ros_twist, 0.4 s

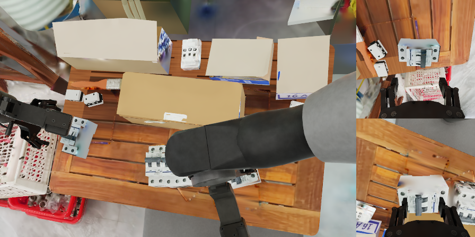R 234 -92 98, 0 1 -100, -29 96 0, 52. L 321 321 129, 0 0 -100, -97 22 0, 72. Camera 157 -198 866, 23 28 -93, 7 -96 -27

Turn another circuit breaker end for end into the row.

right_twist: {linear: {x: 0.017, y: 0.009, z: 0.002}, angular: {x: -0.01, y: 0.00, z: 0.75}}
right_gripper: {position: 0.011}
left_twist: {linear: {x: 0.000, y: 0.000, z: 0.000}, angular: {x: 0.00, y: 0.00, z: 0.00}}
left_gripper: {position: 0.072}
